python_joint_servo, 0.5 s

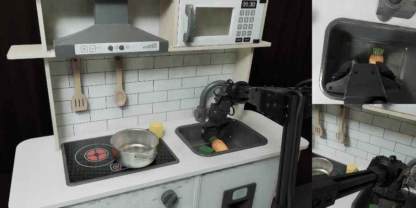R joints -21 12 5 8 60 -30, 351 -115 68, 25 3 -97, 10 -100 -1, 49. Camera -212 340 457, 84 -39 -39, -41 -91 3
arm.servo_j([-0.365, 0.212, 0.094, 0.138, 1.043, -0.517])
arm.gripper.move(0.049)

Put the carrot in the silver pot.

arm.servo_j([-0.360, 0.298, 0.001, 0.063, 1.108, -0.349])
arm.gripper.move(0.050)
